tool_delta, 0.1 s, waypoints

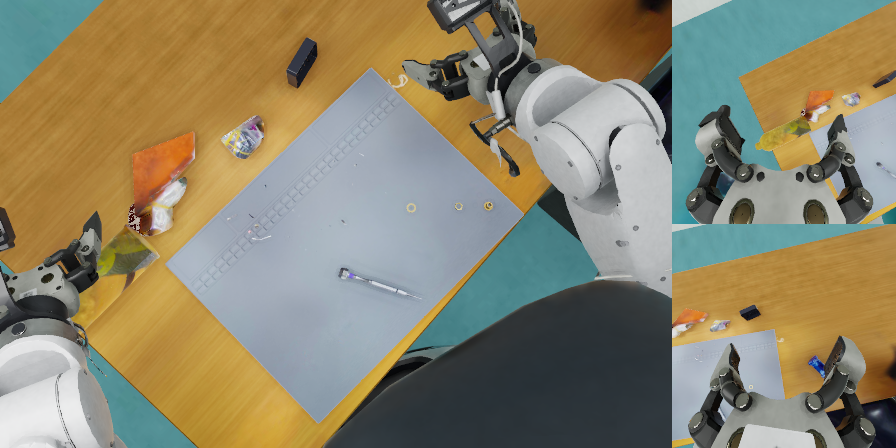R 127 833 350, -47 58 66, 81 -1 58, 121. L -320 816 114, -30 59 75, 93 2 36, 121. Camera 1044, 0 99 16, 100 0 0

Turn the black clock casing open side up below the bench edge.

R500500500500500445500
